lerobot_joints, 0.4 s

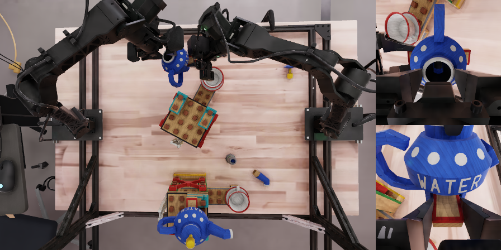R joints -32 121 95 -27 -26 -24, 222 35 127, -8 69 -72, 100 4 -8, 31. L joints 41 108 98 -65 20 -55, 224 107 181, -9 -41 -91, -7 91 -40, 46. Camera -2 8 850, 0 5 -100, 0 -100 -5
{"right_j1.pos": -32.1, "right_j2.pos": 120.6, "right_j3.pos": 94.7, "right_j4.pos": -27.1, "right_j5.pos": -25.7, "right_j6.pos": -23.9, "right_grip.pos": 39, "left_j1.pos": 40.6, "left_j2.pos": 107.8, "left_j3.pos": 97.9, "left_j4.pos": -64.8, "left_j5.pos": 19.6, "left_j6.pos": -54.6, "left_grip.pos": 57}

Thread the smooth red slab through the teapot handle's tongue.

{"right_j1.pos": -32.1, "right_j2.pos": 120.7, "right_j3.pos": 96.2, "right_j4.pos": -29.5, "right_j5.pos": -25.2, "right_j6.pos": -24.2, "right_grip.pos": 35, "left_j1.pos": 40.6, "left_j2.pos": 107.6, "left_j3.pos": 97.7, "left_j4.pos": -64.8, "left_j5.pos": 19.5, "left_j6.pos": -54.8, "left_grip.pos": 39}
